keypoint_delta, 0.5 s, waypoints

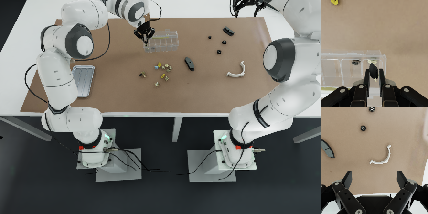R 418 650 819, 6 100 -6, 100 -6 -4, 87. L -114 896 912, 1 100 -2, -100 1 -7, 17. Camera 987, -2 90 43, 100 2 0

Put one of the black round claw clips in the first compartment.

R500500500 L504513510514500506480501504
